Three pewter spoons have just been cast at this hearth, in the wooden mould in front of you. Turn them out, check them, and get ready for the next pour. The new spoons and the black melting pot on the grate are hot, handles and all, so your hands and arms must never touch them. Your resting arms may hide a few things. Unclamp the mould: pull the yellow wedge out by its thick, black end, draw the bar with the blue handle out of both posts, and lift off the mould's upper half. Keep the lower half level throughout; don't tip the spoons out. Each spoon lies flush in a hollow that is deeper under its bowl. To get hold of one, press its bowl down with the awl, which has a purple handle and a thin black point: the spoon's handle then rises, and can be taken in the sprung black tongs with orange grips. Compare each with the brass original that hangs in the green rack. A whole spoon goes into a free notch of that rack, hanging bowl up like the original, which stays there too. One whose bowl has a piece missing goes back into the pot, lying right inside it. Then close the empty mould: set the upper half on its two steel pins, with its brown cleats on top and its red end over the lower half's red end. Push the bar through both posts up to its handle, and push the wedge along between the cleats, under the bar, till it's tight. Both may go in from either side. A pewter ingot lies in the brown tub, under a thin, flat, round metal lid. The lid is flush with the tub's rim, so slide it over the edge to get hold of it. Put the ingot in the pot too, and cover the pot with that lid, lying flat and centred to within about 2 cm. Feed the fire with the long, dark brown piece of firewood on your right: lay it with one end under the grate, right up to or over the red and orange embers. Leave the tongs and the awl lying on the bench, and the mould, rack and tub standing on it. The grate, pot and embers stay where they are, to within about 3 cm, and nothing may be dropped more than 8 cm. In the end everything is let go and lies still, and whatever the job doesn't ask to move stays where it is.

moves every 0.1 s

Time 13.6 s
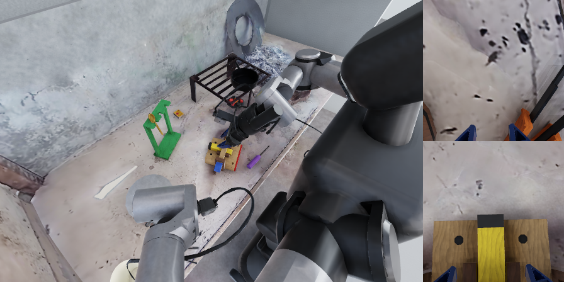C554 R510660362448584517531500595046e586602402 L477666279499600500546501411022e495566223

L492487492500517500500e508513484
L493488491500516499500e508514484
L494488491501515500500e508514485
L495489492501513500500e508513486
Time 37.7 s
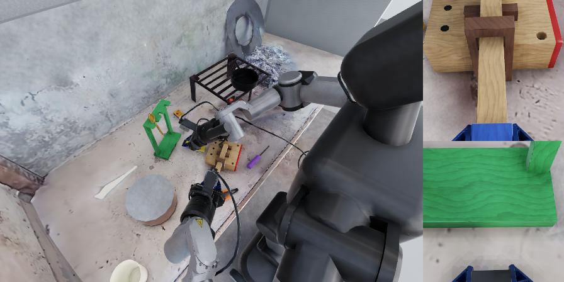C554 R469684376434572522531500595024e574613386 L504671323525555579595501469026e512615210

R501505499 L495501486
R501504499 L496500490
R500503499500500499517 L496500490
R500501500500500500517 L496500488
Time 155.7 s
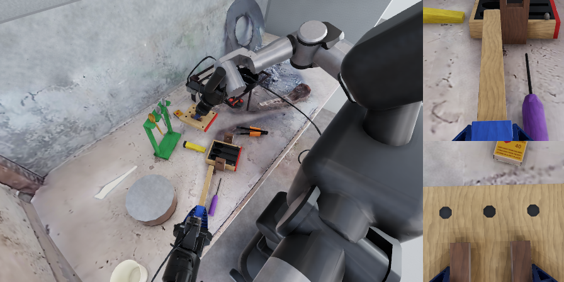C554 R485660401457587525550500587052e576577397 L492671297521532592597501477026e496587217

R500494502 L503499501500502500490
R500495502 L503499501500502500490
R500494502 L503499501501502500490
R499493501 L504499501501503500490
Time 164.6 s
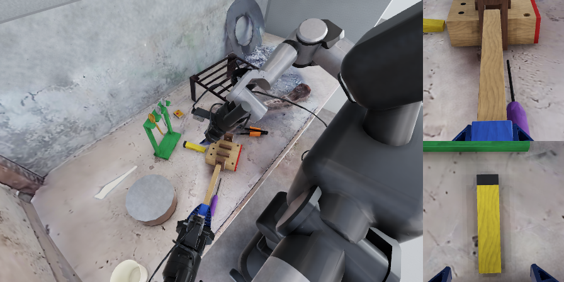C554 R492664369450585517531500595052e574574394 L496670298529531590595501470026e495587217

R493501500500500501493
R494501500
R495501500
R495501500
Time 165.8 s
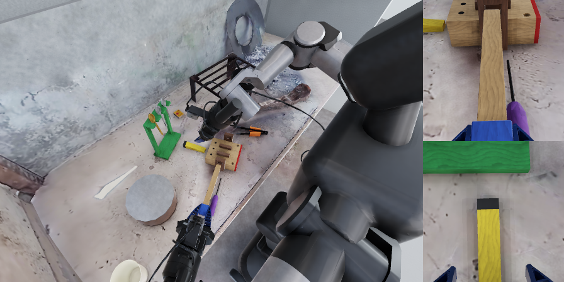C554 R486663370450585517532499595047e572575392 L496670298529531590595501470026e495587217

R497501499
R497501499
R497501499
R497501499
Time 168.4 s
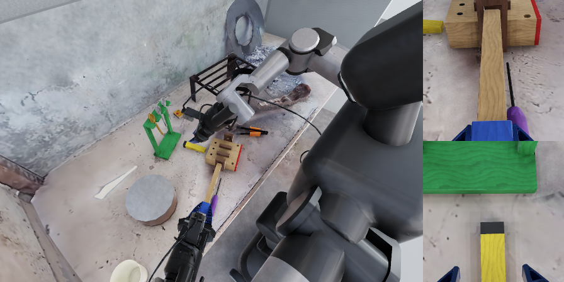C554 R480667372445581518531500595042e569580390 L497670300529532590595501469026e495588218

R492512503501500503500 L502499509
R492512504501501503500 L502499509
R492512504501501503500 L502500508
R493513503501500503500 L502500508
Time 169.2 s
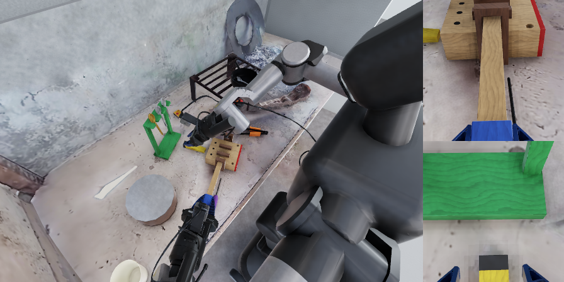C554 R473675374437575520531501595042e568588388 L499670308529532590595501469026e494589218

R497509502501500501500 L502499510
R493509503501500503500 L503500513
R496508502 L503499510
R498509502501501501500 L503499510
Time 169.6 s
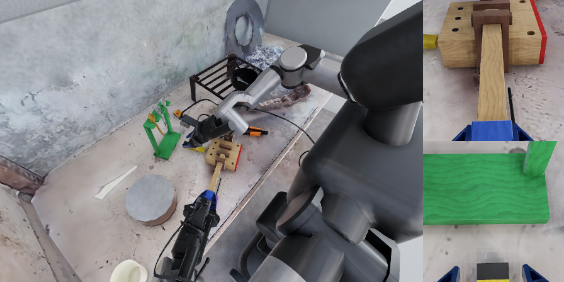C554 R471678375435573521531501595042e567591387 L500670311529532590595501469026e494590219

R495510502501500502500 L503499513
R498509501 L502499510
R499509502 L502499510
R498510501 L503499513
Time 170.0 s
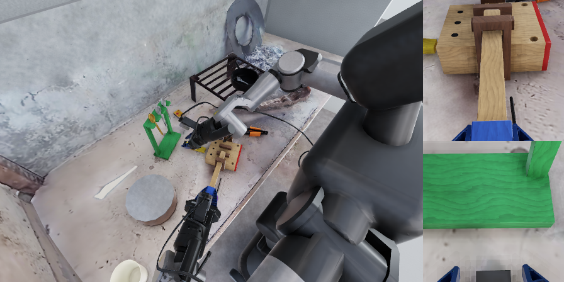C554 R469681375434572521531501595042e567594386 L501671315529532590595501470026e494591219

R499509501 L503499510
R500509501e501512498 L503499510
R499510501e501513498 L504499513
R501509500 L503499510
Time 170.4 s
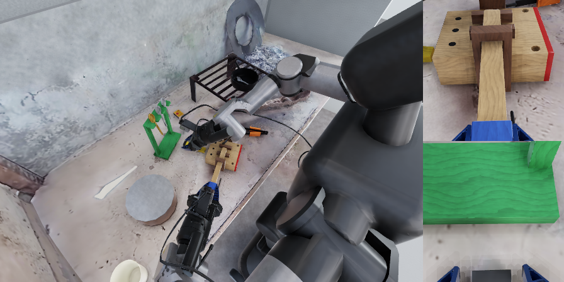C554 R469685376434572521531500595042e567598386 L503670319529532590595501469026e493593220

R500503499 L502499510
L503499513
L503499510
R499500501501501501460 L503499510
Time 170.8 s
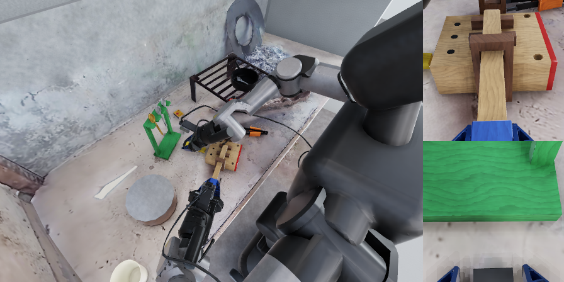C554 R469685375434572522531500595035e567599385 L504670323529532590595501470026e493595221

R499499501501500501460 L504499513
R501500500500500500473 L503499510
R501501500500500499477 L503499509
R501501501500500499477 L504499512
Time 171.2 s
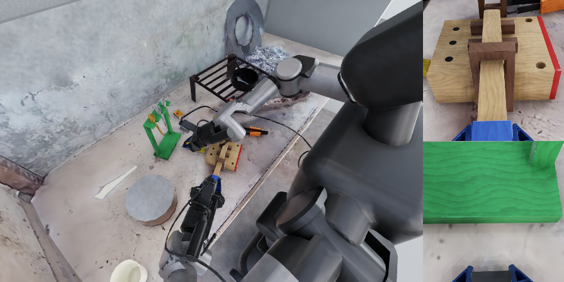C554 R469685375434572522531500595024e567599385 L505670327529532590595501470026e492597222

R500500501500500500477 L503499510
R500495501 L502499510
R500489501 L503499513
R500490502 L503499510
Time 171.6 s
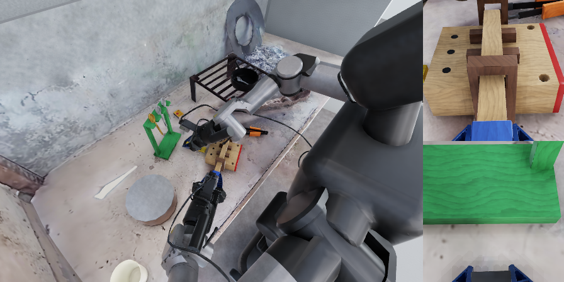C554 R469683375434572521531500595024e567597386 L506670331529532590595501470026e492599224

R499489502 L503499508
R500487502 L503499508
R498483502 L503499509
R499483502 L502499508
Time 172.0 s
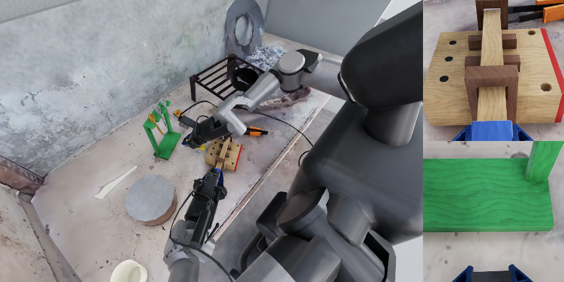C554 R469678375434572521531500595024e567594387 L507670334529532590595501470026e491600225

R499484502 L502499508
R499484502 L502499508
R503486500 L502499505
R506488499 L501499502
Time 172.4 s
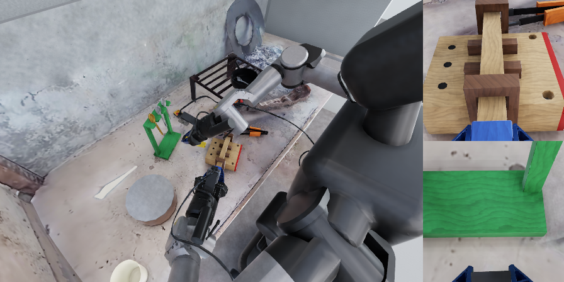C554 R469673375434572522531500595024e568591388 L508670336529532590595501470026e491602225

R505493500
R505496500
R508498499
R509499498
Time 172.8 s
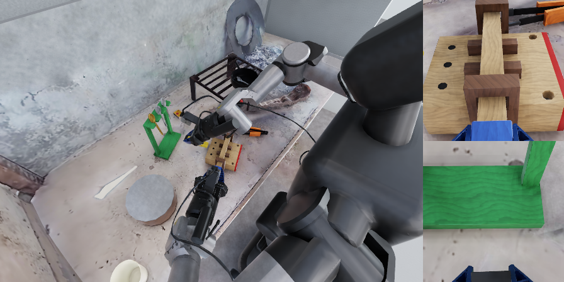C554 R472672374434572522531500595024e569589390 L508670336529532590595501470026e491602225

R508500498
R508501499
R508501499
R507501500
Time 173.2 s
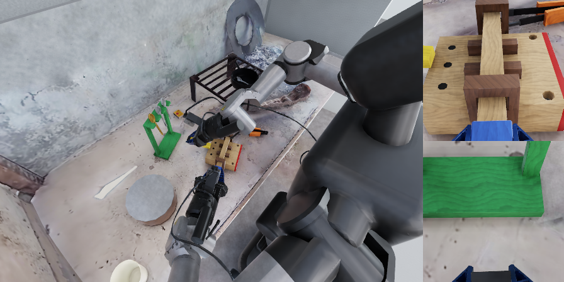C554 R475672373434572521531500595024e570589391 L508670336529532590595501470026e491602226

R506501500
R506501501
R506501501
R506501501
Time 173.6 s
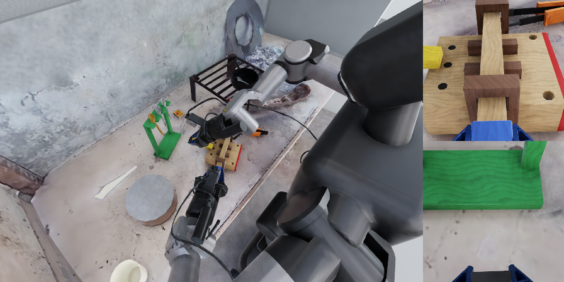C554 R477672372434572521531500595024e571589392 L508670336529532590595501470026e491602226

R505501500
R504501501
R503500501
R504500502
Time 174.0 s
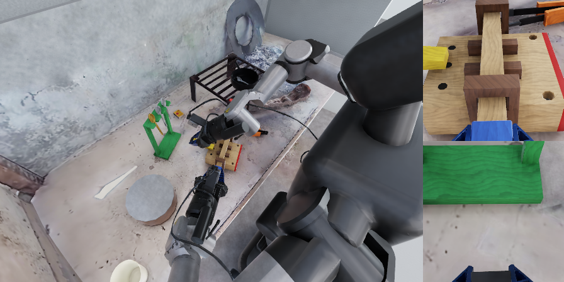C554 R479672371434572521531500595024e572589393 L508670336529532590595501470026e491602226

R504500501
R504501501
R505501501
R505501501
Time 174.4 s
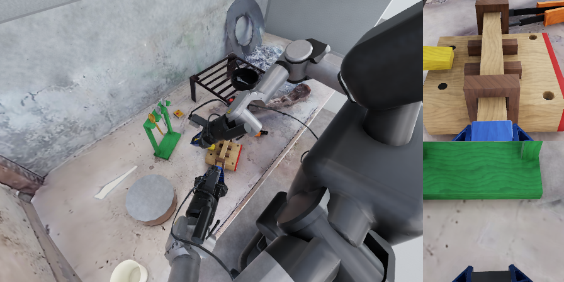C554 R480672371434572521531500595024e572589393 L508670336529532590595501470026e491602226

R504501501
R504501501
R504500501
R503500502
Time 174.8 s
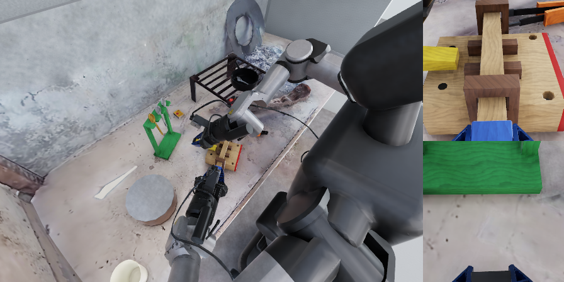C554 R481672370434572521531500595024e573589394 L508670336529532590595501470026e491602226

R501500502
R501500502
R501500502
R501500502
R500500502
R500500502
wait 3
L501500504500500500509
L502500507
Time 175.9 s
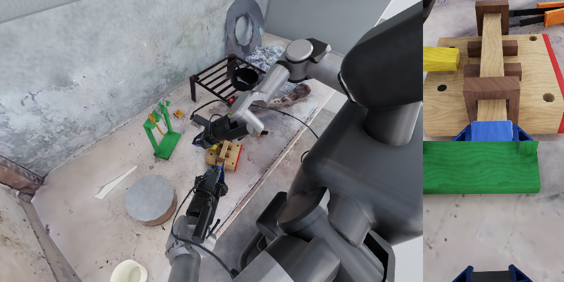C554 R481672371434572522531500595024e573589394 L508670337529531591595500470026e491602226

L501500505
L500502504
L500502505
L501502505
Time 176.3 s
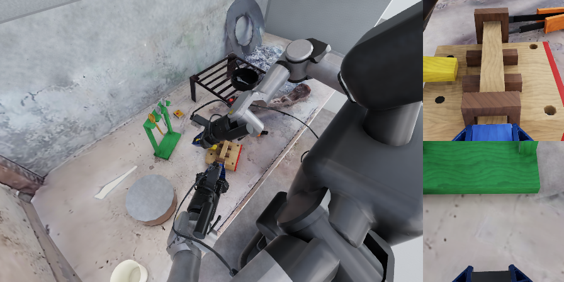C554 R481672371434572522531500595024e573589394 L509670340529531591595500469026e490603227

L501502504
L500502504
L500502505
L500502503
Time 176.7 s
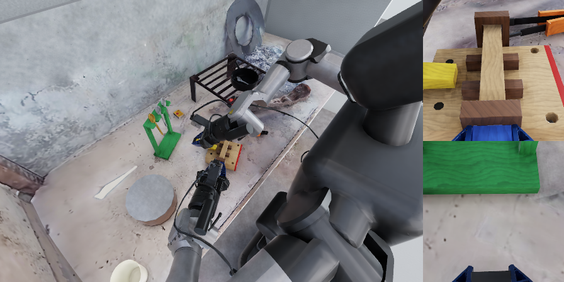C554 R481672371434572522531500595024e573589394 L510669342529531591595501469026e490604228

L500502500
L499503499
L499503499
L499503499
L499503499
L499503499
L499503499
L499502499
L499502499
L499502499
L499501499
hold
L499501499
L499501499
L499501499
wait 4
R501501501 L500501499500499500514
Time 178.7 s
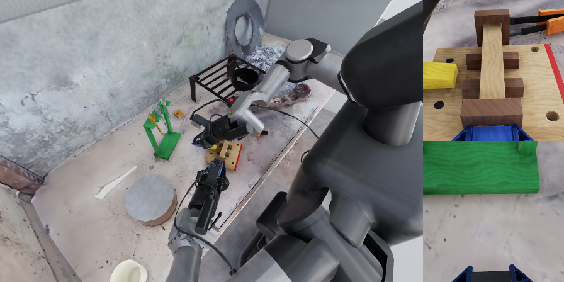C554 R481672371434572522531500595024e573589394 L510670342529531591595501470029e490605228

R501501502 L500501500500499500514
R501502502 L501500500500500500509
R501502500
R503502499 L499496496
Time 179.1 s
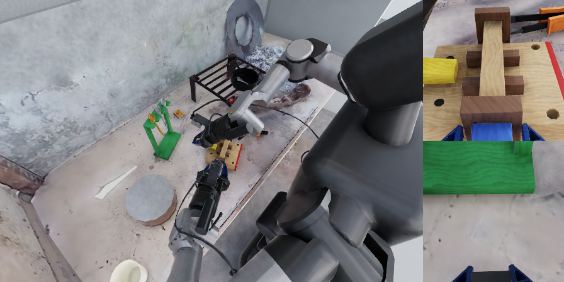C554 R482673372434572522532500595024e573589394 L510670341528532591595501470040e490604227

R505502498 L497493491
R509502496 L496492489
R511502495 L497491489
R513502494 L497491489500500499508
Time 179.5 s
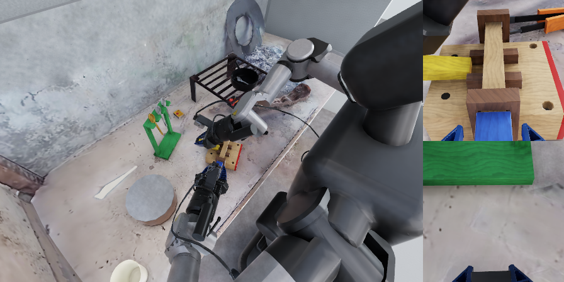C554 R485673371434572522532500595024e574589395 L508667337528532590595501470041e491599225

R514502495 L497490489500500499508
R515501494 L497490489
R515501494 L497490490
R515501494 L497491490
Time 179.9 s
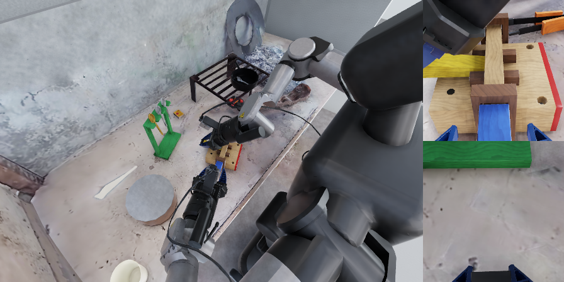C554 R490673369434572522532500595024e576589397 L507663333528532590595501470047e491594223

R515502494 L497490490
R510502495 L499494493
R508501496 L499493494500500500508
R509500496 L498491492501500500508
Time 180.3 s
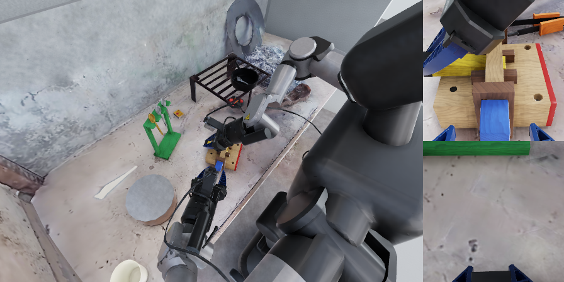C554 R495673368434572522532500595024e578589398 L506660329528532590595501470052e492589221

R511501495 L497489490
R511502495 L497490490
R506501497500499500514 L497489490
R502500498500500500511 L497490490
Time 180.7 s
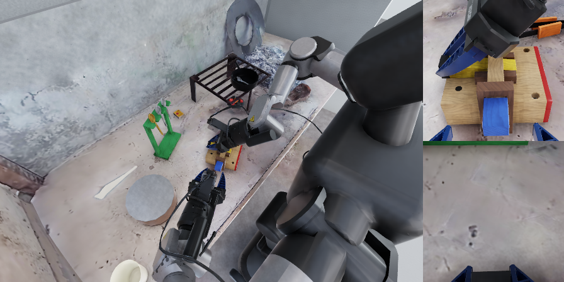C554 R498673367434572522531499595029e579590399 L504656325528531591595501470054e493583220

R501500499499500500509 L498490490500500500508
R501501498 L498490490500500500508
R498501499497500493500 L497489490500500500508
R495501499495500485500 L497490490500500500505
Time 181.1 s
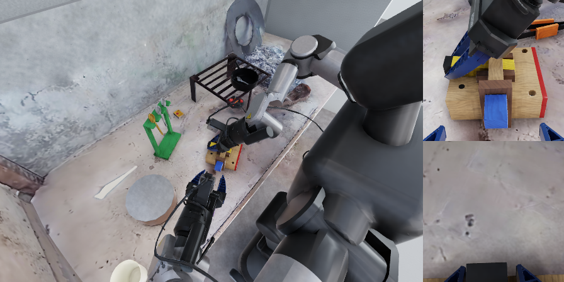C554 R499675367441578520531500595034e578588398 L503652321528532591595501470064e495577219

R487495501494500484500 L497490490500500500506
R487495501494500484500 L498490490
R487495502494500484500 L499494494
R488495501494500484500 L500498498
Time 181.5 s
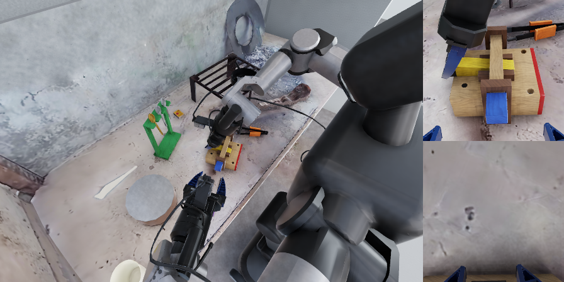C554 R496674368464592512530500595034e571581392 L502649318528532590595501470069e496572219

R488496502495501484500
R489497501495502484500
R491498499496502491466
R494499498498501499466
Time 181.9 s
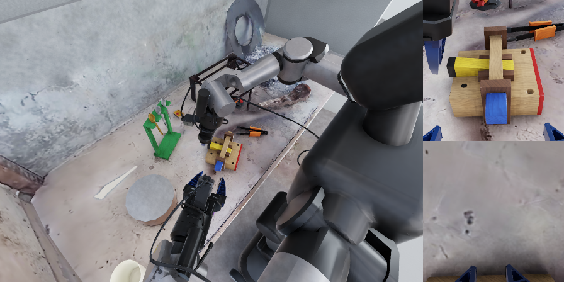C554 R493673369480598507531500595010e564583384 L502649318528532590595501470069e496572219

R499501498500500500481
R500501498
R506501496
R512500494
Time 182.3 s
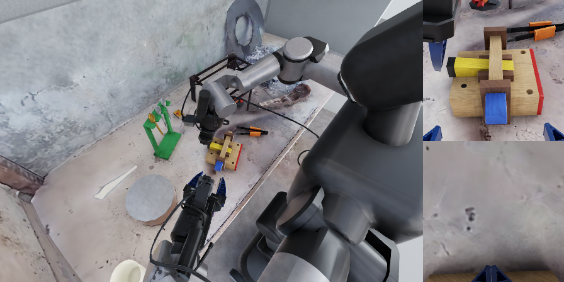C554 R495673368481598507531499595000e565583385 L502649318528532590595501470069e496572219

R514500494
R509500496
R506501497
R505500497
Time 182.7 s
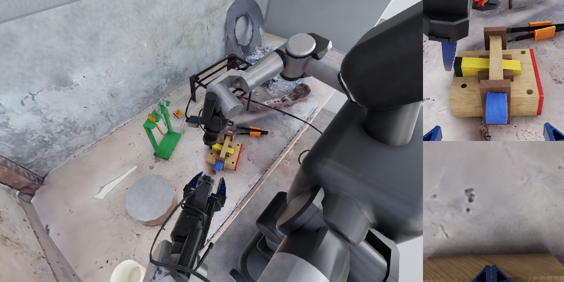C554 R498673367480598507531499595000e567582387 L502649318528532591595501470069e496572219

R504500498
R503501498
R498498500
R493495501
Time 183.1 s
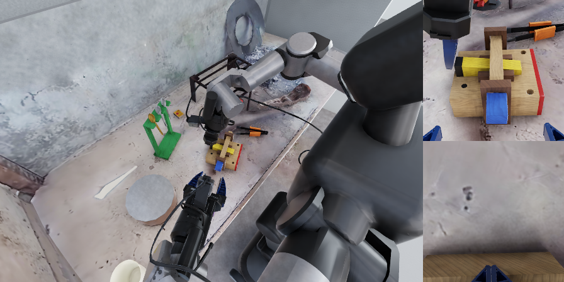C554 R498673368481598507531499595000e567581388 L502649318528532591595501470069e496572219

R491491500497501502514
R493488498495502503506
R497487499493504504500
R499488498492504505500
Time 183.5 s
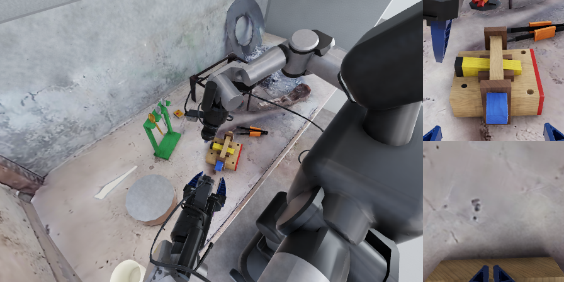C554 R496668368477597502534506594003e569580390 L502649318528532591595501470069e496572219

R500493498495503503505
R501493498495502503508
R500491496494502504507
R500492499495503503500
